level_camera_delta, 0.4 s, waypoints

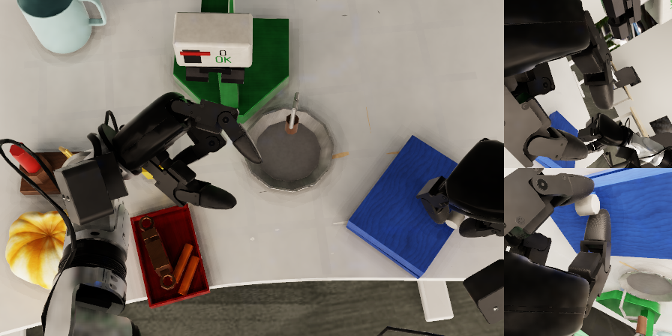R 240 724 201, 1 100 1, -88 0 48, 16, tips 4 72 129, 2 96 125, -44 44 62. L -12 565 199, 87 24 -43, -48 57 -67, 39, tips 15 -57 131, 14 -102 134, -33 -36 59. Camera 777, 0 94 35, 100 0 0

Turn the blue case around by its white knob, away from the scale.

R506503505497461501484t500500500m500500500 L500500500500500500506t500499500i500501500
